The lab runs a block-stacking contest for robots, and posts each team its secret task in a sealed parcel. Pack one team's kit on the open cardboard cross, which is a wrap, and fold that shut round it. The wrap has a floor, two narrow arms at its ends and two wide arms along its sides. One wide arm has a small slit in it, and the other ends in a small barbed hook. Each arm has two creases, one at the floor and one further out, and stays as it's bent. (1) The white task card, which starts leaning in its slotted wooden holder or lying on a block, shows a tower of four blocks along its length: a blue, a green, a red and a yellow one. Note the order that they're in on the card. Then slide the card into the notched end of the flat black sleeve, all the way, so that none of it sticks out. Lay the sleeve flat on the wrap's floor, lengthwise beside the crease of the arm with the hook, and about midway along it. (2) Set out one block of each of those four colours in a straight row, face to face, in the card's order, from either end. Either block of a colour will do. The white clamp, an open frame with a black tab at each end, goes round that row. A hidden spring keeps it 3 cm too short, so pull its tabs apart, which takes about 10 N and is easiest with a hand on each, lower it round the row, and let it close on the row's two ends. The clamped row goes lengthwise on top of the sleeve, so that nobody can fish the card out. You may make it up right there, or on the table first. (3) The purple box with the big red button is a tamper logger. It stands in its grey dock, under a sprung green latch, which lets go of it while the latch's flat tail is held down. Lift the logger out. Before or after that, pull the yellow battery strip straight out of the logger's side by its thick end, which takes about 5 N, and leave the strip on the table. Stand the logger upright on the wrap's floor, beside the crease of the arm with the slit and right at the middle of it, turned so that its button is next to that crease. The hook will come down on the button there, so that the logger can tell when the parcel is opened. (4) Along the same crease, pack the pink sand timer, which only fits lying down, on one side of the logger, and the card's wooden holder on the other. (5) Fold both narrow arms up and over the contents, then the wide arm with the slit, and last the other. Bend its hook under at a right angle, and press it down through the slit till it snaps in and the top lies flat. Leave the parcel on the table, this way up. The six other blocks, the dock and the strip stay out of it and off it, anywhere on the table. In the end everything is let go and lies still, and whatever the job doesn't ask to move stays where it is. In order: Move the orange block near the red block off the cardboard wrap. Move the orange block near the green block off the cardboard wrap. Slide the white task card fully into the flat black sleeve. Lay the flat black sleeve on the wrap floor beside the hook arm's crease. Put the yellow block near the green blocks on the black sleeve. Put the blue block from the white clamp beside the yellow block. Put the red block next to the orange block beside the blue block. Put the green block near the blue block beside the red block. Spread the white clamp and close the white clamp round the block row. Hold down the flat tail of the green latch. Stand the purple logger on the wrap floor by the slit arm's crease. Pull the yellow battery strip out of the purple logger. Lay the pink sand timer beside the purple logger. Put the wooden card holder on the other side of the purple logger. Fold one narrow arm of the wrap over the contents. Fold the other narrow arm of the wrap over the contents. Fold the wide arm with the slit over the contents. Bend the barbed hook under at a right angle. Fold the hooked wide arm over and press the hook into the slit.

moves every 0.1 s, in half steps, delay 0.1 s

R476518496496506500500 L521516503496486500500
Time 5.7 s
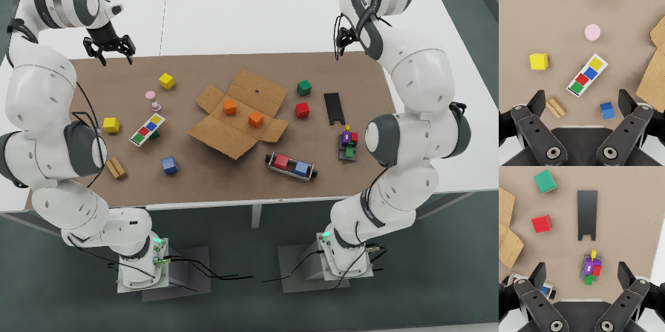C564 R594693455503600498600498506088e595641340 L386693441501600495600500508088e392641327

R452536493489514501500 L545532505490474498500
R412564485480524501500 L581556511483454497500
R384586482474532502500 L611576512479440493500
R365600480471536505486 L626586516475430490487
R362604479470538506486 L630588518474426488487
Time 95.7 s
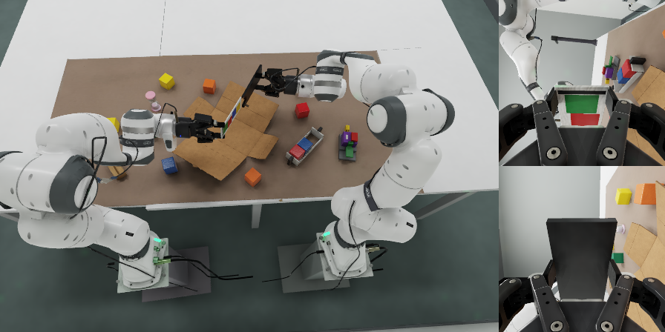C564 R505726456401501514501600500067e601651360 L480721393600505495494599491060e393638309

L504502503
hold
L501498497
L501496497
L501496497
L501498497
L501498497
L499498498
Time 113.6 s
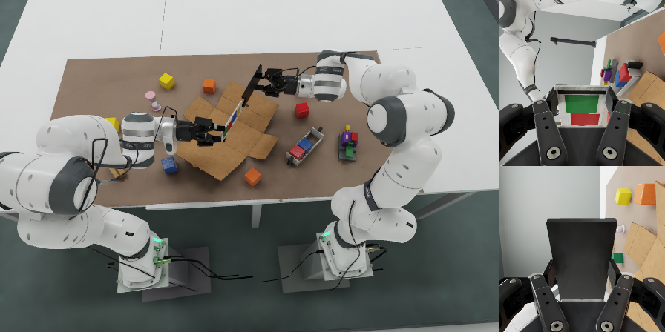C564 R505726456401501514501600500067e601651360 L480723390600505494494599490060e393638308

L498498496
L498500501
L499500503
L499502507
L499502507
L499502507
L501502506
L501502506
L501502506
L501502506
L501502506
L501502506
L501502506
L501502506
L500504504
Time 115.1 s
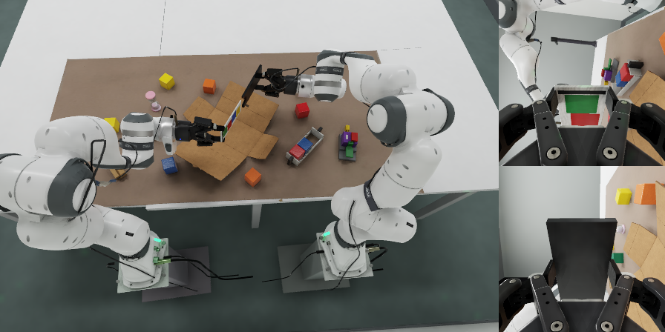C564 R505726456401501514501600500067e601651360 L479722390600505495494599490060e393638307

L501506502
L501506502
L500506500
hold
hold
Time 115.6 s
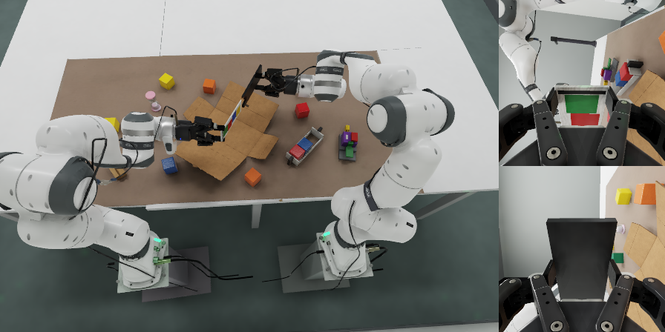C564 R505726456401501514501600500067e601651360 L480723391600505495494599490060e393638308

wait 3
L501498502
L502498504
L503498505
L504498507
L504500507
L506502508
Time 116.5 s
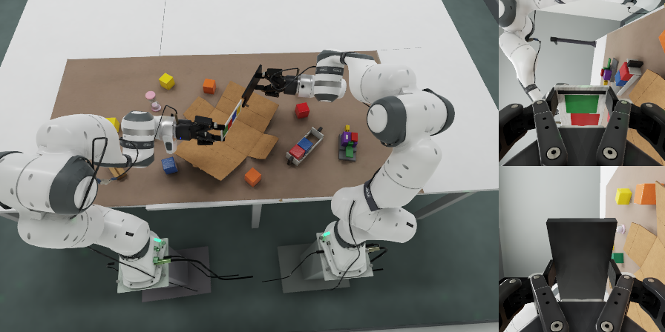C564 R505726456401501514501600500067e601651360 L480722391600506494494599490060e393638308

L506502508
L507502510
L507502510
L509502509
L509502509
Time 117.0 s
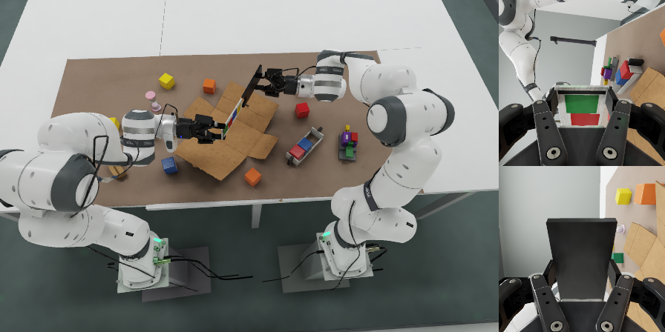C564 R505726456401501514501600500067e601651360 L480722393600506494494599490060e393638310

L508502507
L509502504
L508502503
L507502501
L507500501
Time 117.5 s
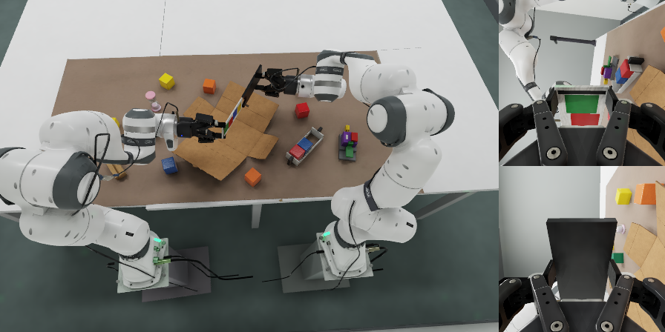C564 R505726456401501514501600500067e601651360 L480723394600506494494599490060e394638311

L507500501
L506500499
L504500500
hold
hold
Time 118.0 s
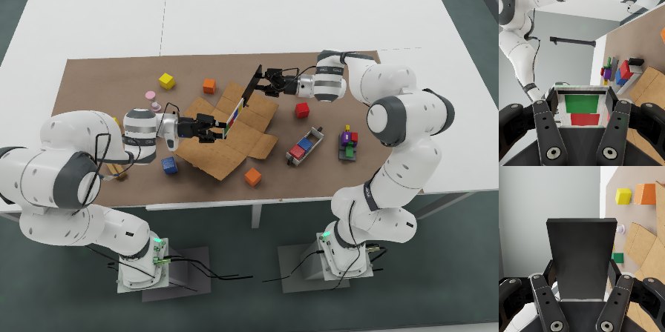C564 R505726456401501514501600500067e601651360 L481723393600506494494599490060e394638311

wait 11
L501498502
L501496502
L502492504
L503490505
L502490504
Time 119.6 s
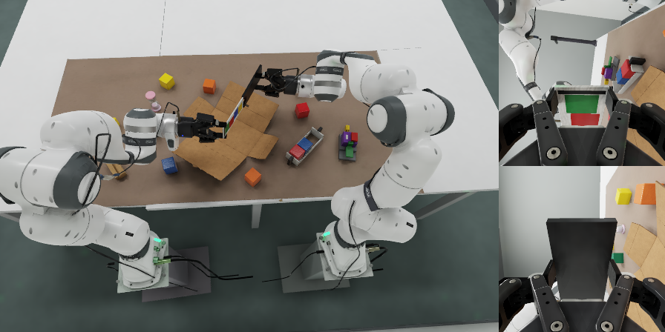C564 R505726456401501514501600500067e602651360 L481722394600505494494599489060e394638311

L502492504
L499492503
L499492503
L499492503
L499494503
L499494503
L499494503
L499494503
L498494501
L498494501
L498494501
L498494501
L501500506504502498490
L501508511507502496490
R496502497 L503516514511502495490
R496502497 L504522516516502492490
R496504497 L504528518518502491490
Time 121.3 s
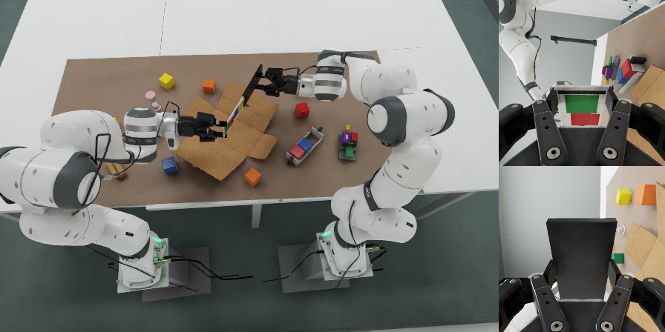C564 R505726456401501514501600500067e602651360 L482722394600506494494599491060e394638312

R496504497 L506530521517502489490
R496504497 L507528523514502488490
R496502497 L510526524510500488490
R496502496 L511520526506500490490
R496502496 L510516529503500492490
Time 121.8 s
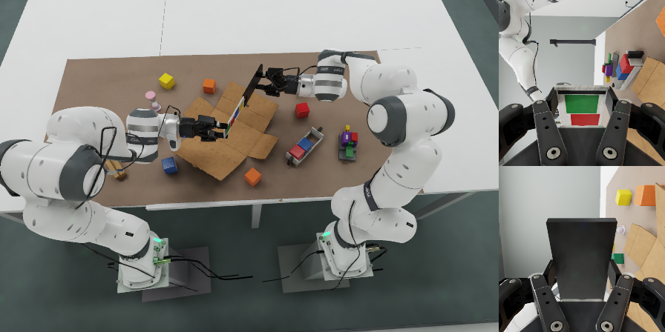C564 R506726457401501515501600500067e602651360 L482726395600505493495600500060e395639316

R493502495 L511512530503498492490
R490500494 L512510532503498492490
R489500492 L512510532503498492490
R488500490 L511510530501498493490
R488500488 L510510529501498493490
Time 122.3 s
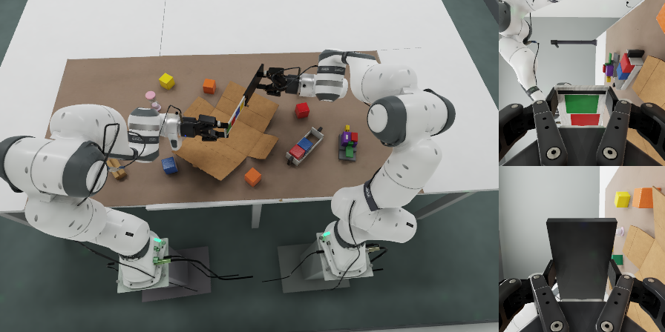C564 R507726457401501516501600500067e602651360 L483726396600504493496600500060e396639318

R486500489 L509510527501498493490
R485500487 L507508528502496495490
R485500487 L507508528502496495490
R485500487 L507508528502496495490
R485500487 L507508528502496495490
R485500487 L507508528502496495490
R485500487 L507508528502496495490
R485500487 L507508528502496495490
R485500487 L507508528502496495490
R485500487 L507508528502496495490
R485500487 L503506514
R485500487 L499504503501498497490
R485500487 L496502491
R485500487 L490498480500500500490
R485500487 L488492477493500499490
R485500487 L486484476486500498490
R488500490 L486480476479500499490
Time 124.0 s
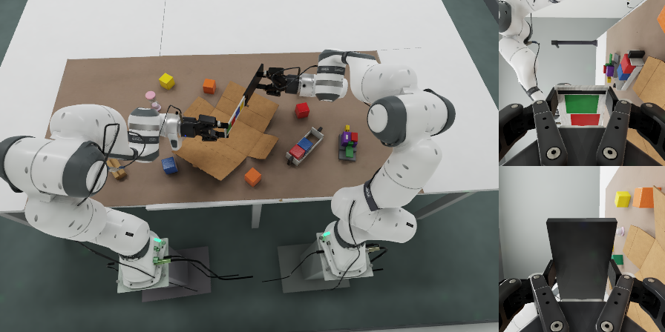C564 R506726457401501515501600500067e602651360 L483725396600504493496600499060e396639318

R491502491 L485476478477500498490
R492502493 L486484480483500497490
R495502494 L488492484489500496490
R497502495 L488498486495500498490
R498502496 L489502487
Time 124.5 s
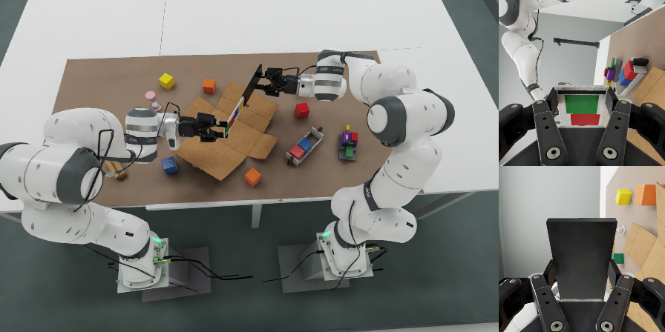C564 R505726456401501514501600500067e601651360 L482722394600503493496599490060e394639314

L490502489
L488502490
L489502492
L490502494
R504498503 L491500496
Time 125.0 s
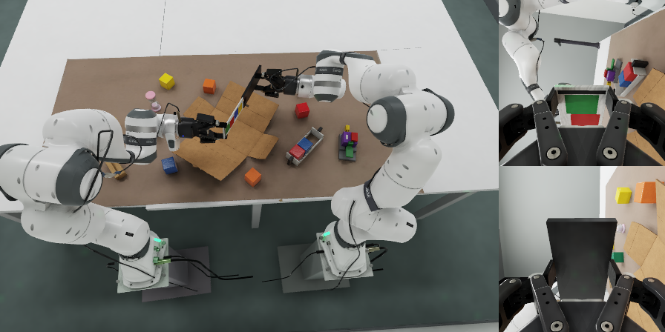C564 R504727455401501514501600500067e601651360 L481722393600502493497599489060e394639313

R507498505 L494500496
R512498512 L497500495
R516498514 L496500493
R516498514 L496500493
R516498514 L496500493
R515498513 L499500494
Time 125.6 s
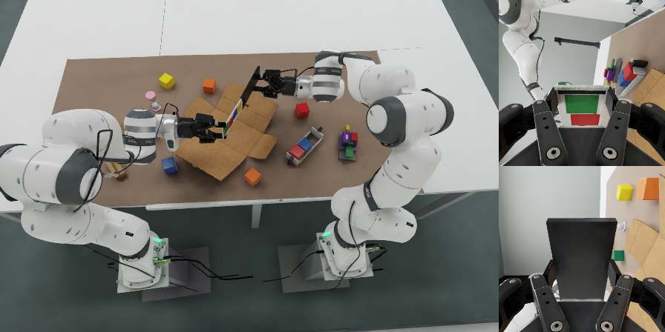C564 R503727454401501513501600500067e601651360 L481722393600502493497599488060e394639313

R512498512 L499502494
R505498506 L500502496
R497498504 L500504496
R490496498 L503508496
R490496498 L503508496
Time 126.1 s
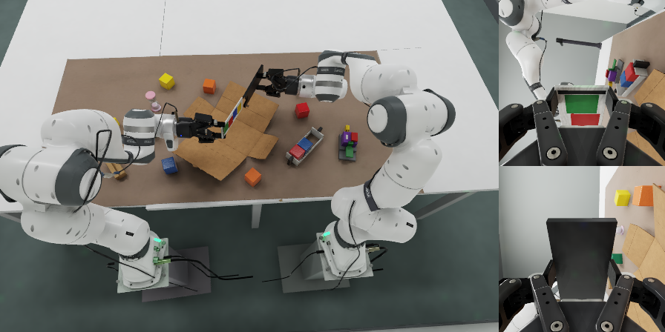C564 R506727456401501515501600501067e602650359 L480721393600501493498599488060e394639313

R490496498 L504508498
R490496498 L504506500
R493498499 L504506500
R496498502 L504506500
L504506500
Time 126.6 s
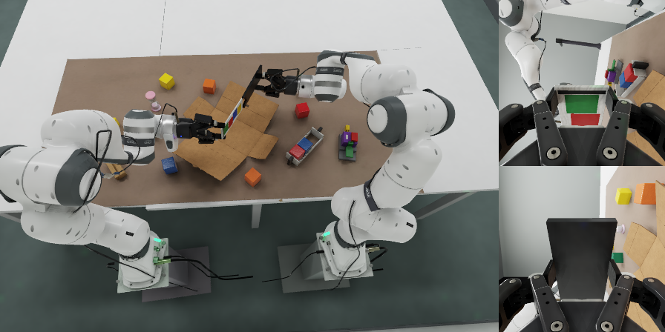C564 R505726455401501514501600501067e602650359 L480722393600501493498599488060e394639312

L504504503
R500500504 L504504503
R500500504 L502504504
L502504504
L502502504
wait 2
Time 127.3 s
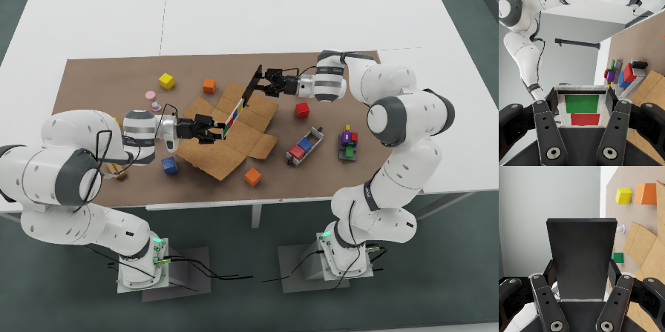C564 R505726456401501514501600500067e601650359 L480722393600502493497599488060e394639312

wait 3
L500500496
L496500491
L493498486
L490498480
L490498480
L489496483
L490492485
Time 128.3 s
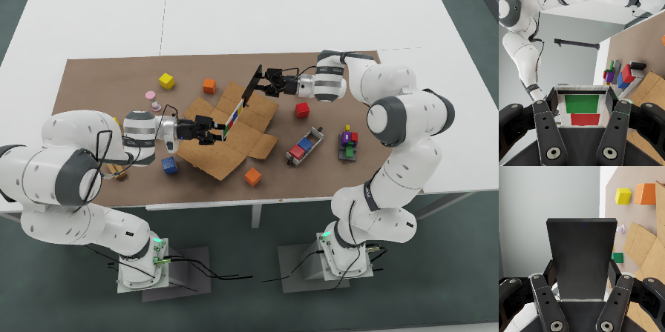C564 R505726456401501514501600500067e601650359 L480723392600502493497599488060e394639312

L491490487
L492492488
L492492488
L496494491502498499490
L496496493
L496498497
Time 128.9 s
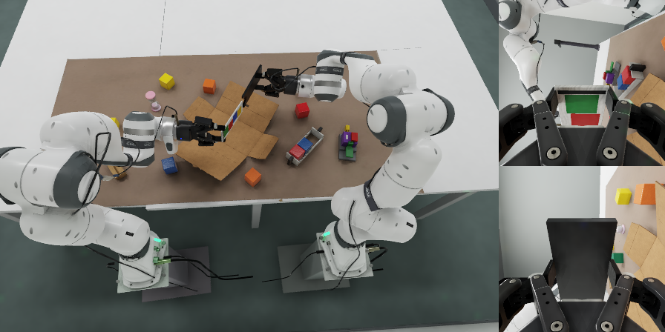C564 R505727456401501514501600500067e601651360 L480723390600502492497599488060e394638311

hold
L498500505
L499500507
L499500507
L499500507
L499500507
L500500504
L500500504
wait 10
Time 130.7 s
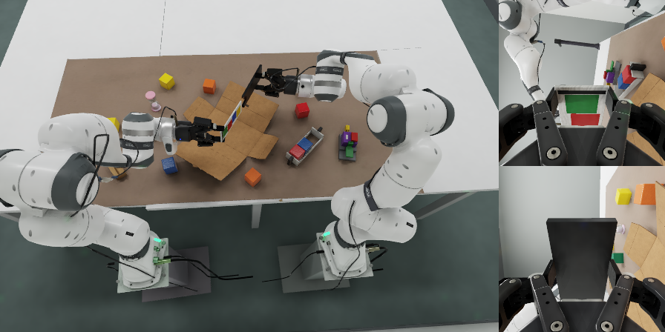C564 R505727456401501514501600500067e602651360 L479722390600502493497599489060e393638310

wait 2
L504502503
L504502504
L505502506
L506502508
L508502512
L509502513
L510504515
L511504517
L511504517
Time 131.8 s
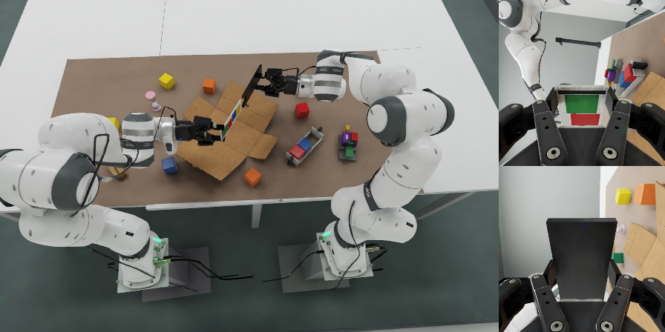C564 R505727456401501514501600500067e602651360 L479722391600502494498599489060e393638310

L511504517
L512504516
L513504518
L512502514
L512502512
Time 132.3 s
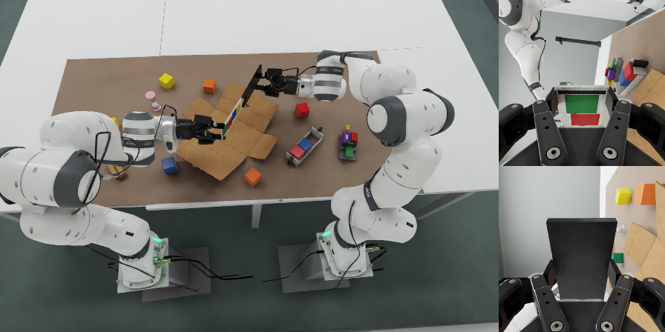C564 R505727456401501514501600500067e602651360 L480722393600502495498599489060e394638312

L512502510
L511502508
L511502508
L511504508
L510504506
L509504504
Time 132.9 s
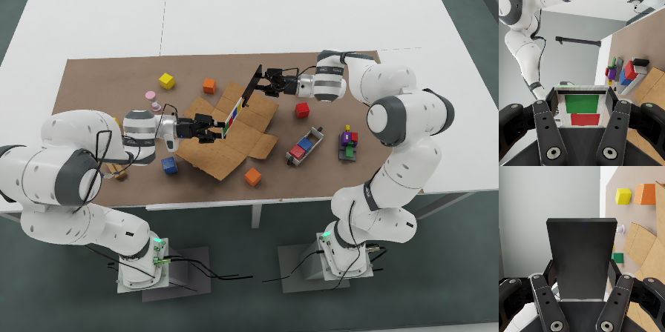C564 R505727456401501514501600500067e602651360 L480722394600502494498599489060e394639313

L505502502
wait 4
L500496500
L498494501
L499492503
L500488504
L500488504
L499490503
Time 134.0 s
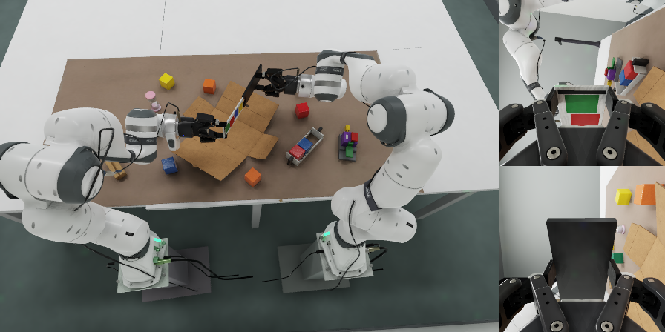C564 R505726456401501514501600500067e602651360 L481722394600502493497599489060e395639314

L498492501
L498492501
L498492501
L497492499
L497492499
L497494499
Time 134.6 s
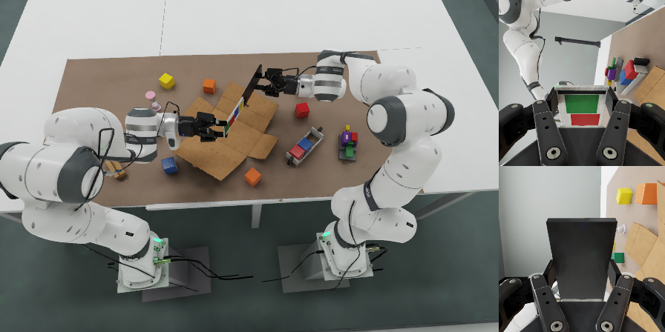C564 R505726456401501514501600500067e602651360 L482722395600502493497599489060e395639314

L497494499
L496494497
L496494497
L496494497
L496496497
L498496496
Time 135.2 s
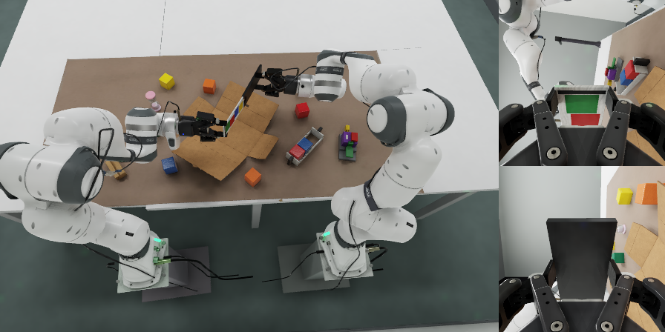C564 R505726456401500514501600500067e602651360 L482722395600502494497599488060e395639314

L498496496
L498496496
L498496496
R502504499 L498496496
R502504499 L503502505504500498490
R502504499 L508506516507498496490
R502504499 L509514518511498495490
R502504499 L511520521516498492490
R502504499 L512526523518498491490
R502504499 L514528524517498489490
R502504499 L516526528514498488490
L517524530512500488490
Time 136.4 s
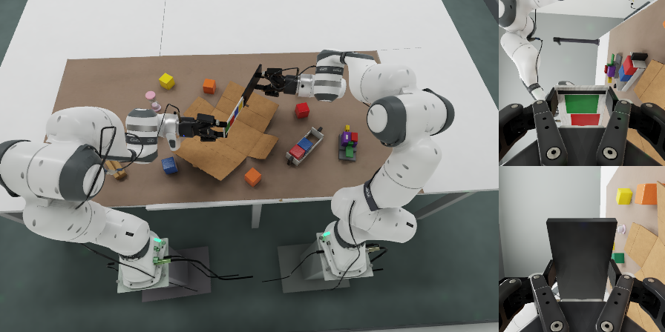C564 R505726456401501514501600500067e602651360 L482724396600502494497600495060e395639316

L518518531508500489490
R500500496 L520514535506500490490
R497500495 L518510536504500491490
R496498493 L519508538503498492490
R494498492 L518508536503498492490
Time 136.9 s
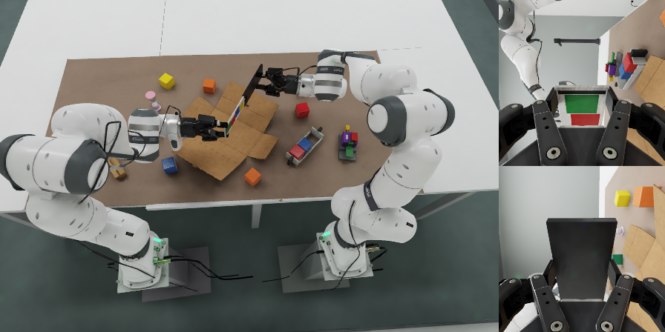C564 R506727457401501515501600500067e602651360 L482726397600501494499600499060e396640319

R494498492 L517508534503498492490
R494498492 L518508531503498492490
R494498492 L517508530503498492490
R496500493 L516508528503498492490
L515508526501498493490
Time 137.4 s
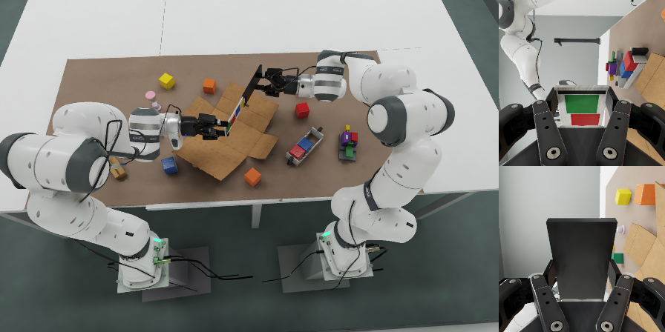C564 R505726456401501514501600500067e602651360 L483726398600501494499600499060e396640321

R504500503 L513508522501498493490
R504502503 L512508516
R504502504 L506508508
R504502504 L503506501
R504500503 L500504496
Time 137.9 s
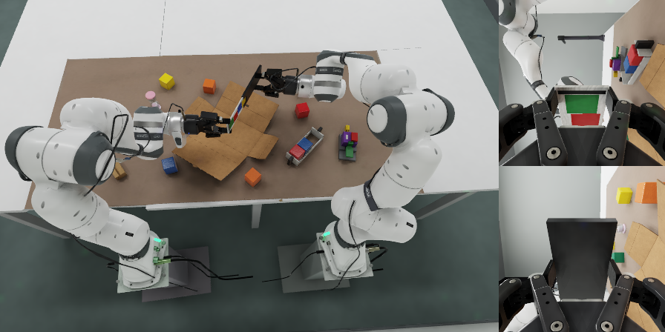C564 R505726456401501514501600500067e602651360 L485727402600498495503600501060e398641326

L497500495
L497500495
L497500495
L497500495
L497500495
L497500495
L497500495
L497500495
L502500504
L506500513
L516500537
L527498558
L536498581
R495500498 L543500599
R494502496 L547504608
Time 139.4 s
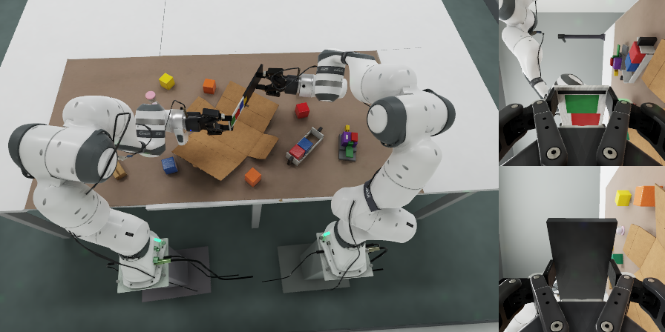C564 R506726456401501515501600501067e601650359 L487726406600498495502600499060e399642328

R495504498 L549508607
R497504499 L544510599
R498506501 L539512588
R500506500 L528512566
R500506500 L519512547
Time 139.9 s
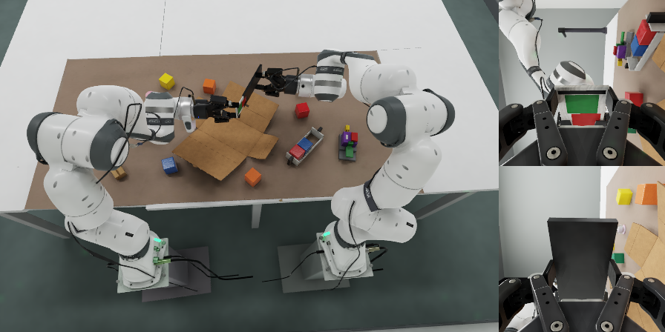C564 R505726456401501514501600500067e601650359 L493725419600497495503600500060e402645337

R500504500 L513512531
R500504500 L509510522
R501504502 L506510517498502501514
R502504504 L505510511498502501514
R503504505 L503508505498502501514
